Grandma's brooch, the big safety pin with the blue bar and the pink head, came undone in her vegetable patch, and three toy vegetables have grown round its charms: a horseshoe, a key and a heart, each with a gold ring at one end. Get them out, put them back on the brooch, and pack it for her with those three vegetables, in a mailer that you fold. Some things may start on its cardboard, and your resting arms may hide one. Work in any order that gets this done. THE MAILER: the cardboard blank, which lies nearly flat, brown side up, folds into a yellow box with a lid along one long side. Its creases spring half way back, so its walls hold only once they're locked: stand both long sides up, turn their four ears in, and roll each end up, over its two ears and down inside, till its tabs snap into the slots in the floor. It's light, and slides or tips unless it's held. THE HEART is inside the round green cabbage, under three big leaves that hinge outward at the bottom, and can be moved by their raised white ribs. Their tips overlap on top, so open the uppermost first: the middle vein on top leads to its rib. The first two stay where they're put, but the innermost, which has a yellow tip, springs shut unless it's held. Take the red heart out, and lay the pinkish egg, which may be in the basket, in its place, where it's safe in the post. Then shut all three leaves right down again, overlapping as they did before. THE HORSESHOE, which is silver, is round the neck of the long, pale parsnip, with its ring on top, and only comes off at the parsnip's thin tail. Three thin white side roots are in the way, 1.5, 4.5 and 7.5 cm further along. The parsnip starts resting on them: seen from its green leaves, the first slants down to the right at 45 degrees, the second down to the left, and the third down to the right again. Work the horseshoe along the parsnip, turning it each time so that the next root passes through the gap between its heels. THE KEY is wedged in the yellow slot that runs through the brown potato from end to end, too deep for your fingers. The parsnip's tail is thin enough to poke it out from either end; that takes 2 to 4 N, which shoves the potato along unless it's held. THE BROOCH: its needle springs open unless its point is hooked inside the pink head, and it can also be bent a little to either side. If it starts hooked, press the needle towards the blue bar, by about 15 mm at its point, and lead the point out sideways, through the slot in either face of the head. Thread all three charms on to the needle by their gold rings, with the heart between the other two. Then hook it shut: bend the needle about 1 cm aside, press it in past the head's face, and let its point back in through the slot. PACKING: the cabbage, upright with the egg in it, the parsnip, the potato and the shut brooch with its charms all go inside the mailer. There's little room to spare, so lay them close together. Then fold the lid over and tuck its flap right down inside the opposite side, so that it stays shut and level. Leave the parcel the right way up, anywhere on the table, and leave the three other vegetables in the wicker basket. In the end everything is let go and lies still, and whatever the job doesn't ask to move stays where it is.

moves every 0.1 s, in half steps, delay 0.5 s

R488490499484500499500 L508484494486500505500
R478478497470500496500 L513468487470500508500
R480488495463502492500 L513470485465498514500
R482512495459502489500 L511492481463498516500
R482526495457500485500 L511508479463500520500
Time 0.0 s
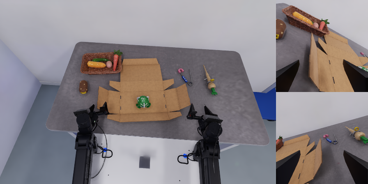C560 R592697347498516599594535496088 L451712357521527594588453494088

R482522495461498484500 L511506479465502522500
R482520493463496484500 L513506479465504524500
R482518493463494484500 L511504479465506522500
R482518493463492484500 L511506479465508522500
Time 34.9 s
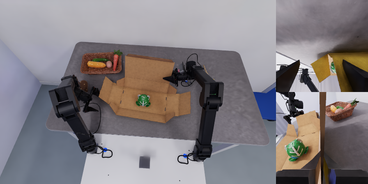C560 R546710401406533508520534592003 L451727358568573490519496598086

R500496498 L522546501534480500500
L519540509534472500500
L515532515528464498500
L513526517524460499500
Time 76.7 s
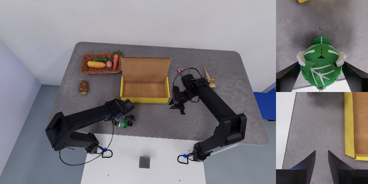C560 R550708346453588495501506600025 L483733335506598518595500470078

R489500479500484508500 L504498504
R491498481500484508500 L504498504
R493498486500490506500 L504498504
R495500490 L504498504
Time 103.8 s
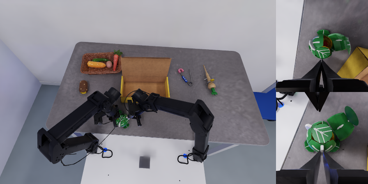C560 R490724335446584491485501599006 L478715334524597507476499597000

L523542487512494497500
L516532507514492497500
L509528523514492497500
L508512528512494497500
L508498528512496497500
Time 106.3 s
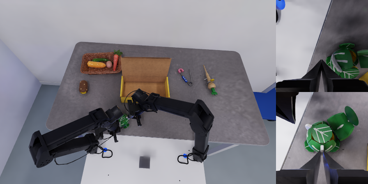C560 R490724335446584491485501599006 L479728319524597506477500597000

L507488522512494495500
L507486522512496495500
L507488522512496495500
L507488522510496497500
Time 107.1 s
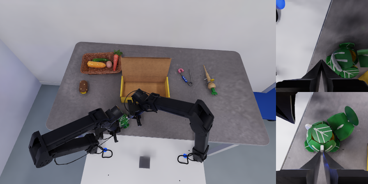C560 R490724335446584491485501599006 L479728319525597507476499597000

L505404514512494495500
L508412540510496497500
L510444567508496500500
L512466569508498500500
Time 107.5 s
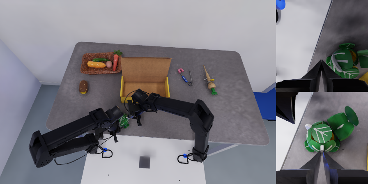C560 R490724335446584491485501599006 L479729319524597506476500597000

L519478575510500497500
L521488585512500497500
L522492589512500497500
L516506563514500497500
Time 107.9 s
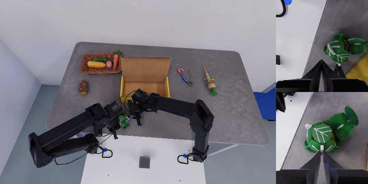C560 R490724335446584491485501599006 L479716322524597508474499597000

L508522536514498497500
L503534524512498497500
L506534526512498497500
L506516528512498497500
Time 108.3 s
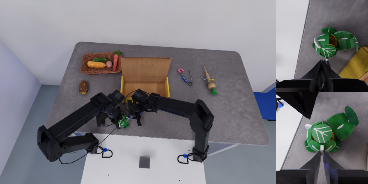C560 R490724335446584491485501599006 L482715333523597506474500597000

L506498528514496497500
L498490496512496497500
L490492465512496499500
L488492469510496499500
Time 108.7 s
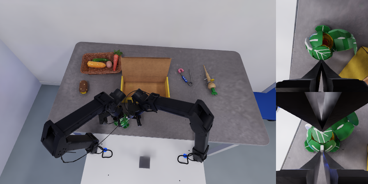C560 R490724335446584491485501599006 L483722336523597506475500597000

L486494469510494499500
L485494459510494497500
L488492471508492500500
L496492498508492500500
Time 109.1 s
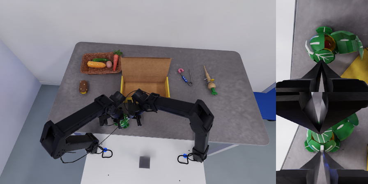C560 R490724335446584491485501599006 L483724331525596507477499597000

L503490518510492497500
L505462542512494497500
L508436566512496499500
L506440568512498499500
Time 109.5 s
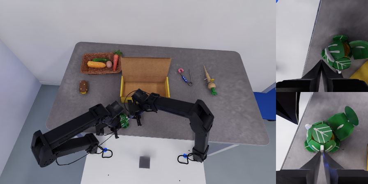C560 R490724335446584491485501599006 L480724322525596507478499598000

L497466554510500499500
L495478542508500500500
L498478540510500497500
L498480536512498497500
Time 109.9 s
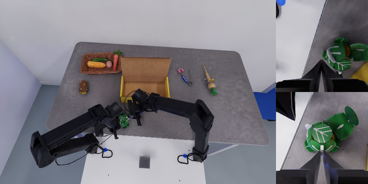C560 R490724335446584491485501599006 L479721323524597507474499597000

L498482534512498499500
L498482534512498499500
L498482536512498499500
L498482536510498499500
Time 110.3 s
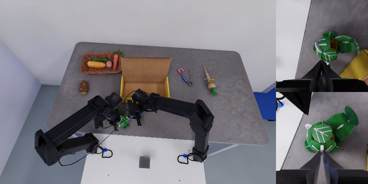C560 R490724335446584491485501599006 L479717330524597507475499597000

L500484530510498499500
L501486524512498499500
L501486522512498499500
L501486522512496499500
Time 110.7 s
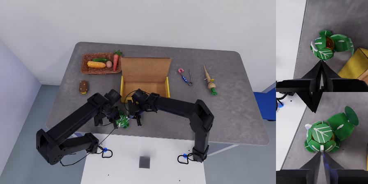C560 R490724335446584491485501599006 L478715333524597507475499597000

L501486522512496499500
L501486522512496499500
L501488522512498497500
L501488522510498497500
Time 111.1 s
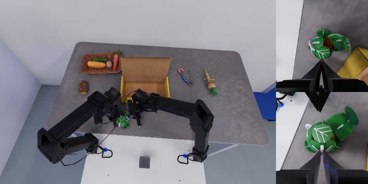C560 R490724335446584491485501599006 L478715334524597507475499597000

L501490518508498500500
L501492514508498500500
L499492514508498500500
L501494514506498500500
L501494514506498500500
L499494514506498500500
L499492514508498500500
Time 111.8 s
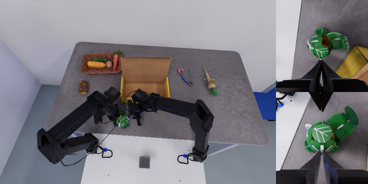C560 R490724335446584491485501599006 L478714335525597509475498597000

L499492514508498500500
L501494512508498500500
L501494512506498500500
L501494512506498500500
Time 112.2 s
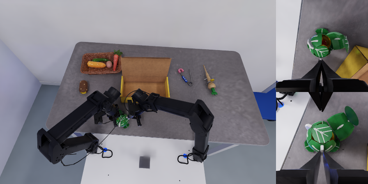C560 R490724335446584491485501599006 L478714335525597509475498597000

L499494514506498502500
L499494514506498502500
L501494514506498500500
L501492514508498500500
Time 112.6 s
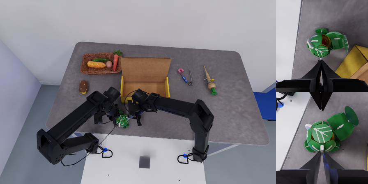C560 R490724335446584491485501599006 L478714335525596509475497597000

L501492514508498500500
L510516497508498500500
L519540481508496500500
L521546479506494498500
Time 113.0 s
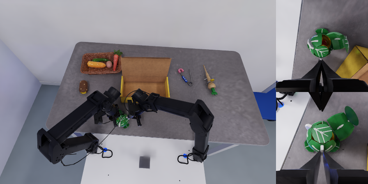C560 R490724335446584491485501599006 L478714335524597508475498597000

L516534497508494498500
L509524513508494498500
L505522518508496498500
L503522518508496500500
L503510516508496500500
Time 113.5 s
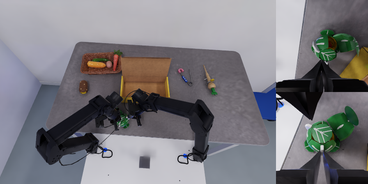C560 R490724335446584491485501599006 L480719330524597508477498597000

L499510514508496501500
L492502502506496504500
L488498493506496504500
L487502485504496504500
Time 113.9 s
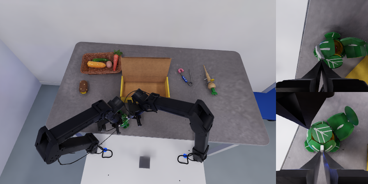C560 R490724335446584491484501599006 L482725329525596508476498597000

L487502487504496504500
L492502493504496502500
L496498500506496500500
L498498502506496500500
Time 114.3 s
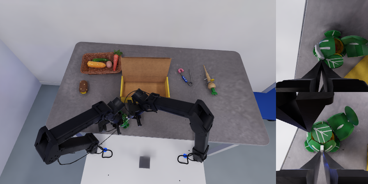C560 R490724335446584491484501599006 L483726329527596510476497597000

L498500502506496500500
L498502500506496500500
L498502500506496500500
L500500504506496498500
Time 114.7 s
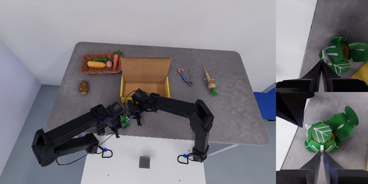C560 R490724335446584491484501599006 L481727324525596509476498597000

L501498510506498498500
L503496512506498498500
L503494514508498498500
L503494514508496498500
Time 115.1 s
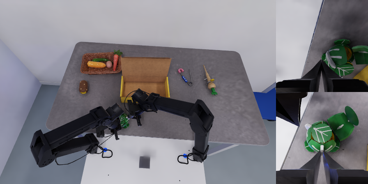C560 R490724335446584491485501599006 L480728322525596509476498597000

L503494514506496500500
L505494512506498500500
L505494512506498498500
L503492514508498498500
L503492514508498498500
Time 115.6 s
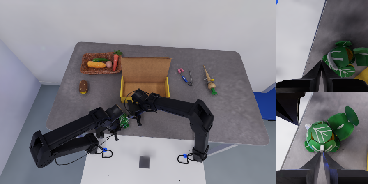C560 R490724335446584491485501599006 L479728321525596509475498597000

L503494514506496498500
L503494514506496500500
L503494514506496500500
L503494514506498498500
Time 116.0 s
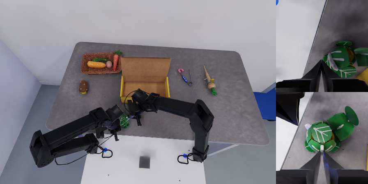C560 R490724335446584491485501599006 L479729321525596508476498597000

L505494514506498498500
L505494514506498498500
L502450504508498498500
L500408496508496498500
L503414524506496500500
